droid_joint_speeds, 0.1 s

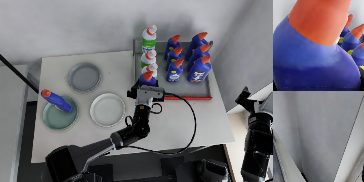R joints -24 48 -56 -12 41 12, 229 -431 345, 76 -46 -46, -52 -86 0, 93. L joints -66 99 -71 -78 -49 59, 351 -60 260, 94 -25 -21, -24 -97 7, 68. Camera 18 12 974, 39 -3 -92, -8 -100 0

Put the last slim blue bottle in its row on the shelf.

[0.00, 0.00, 0.00, 0.00, 0.00, 0.00, 0.00, -0.20, 0.53, -0.72, -0.34, -0.29, 0.30, 0.52]
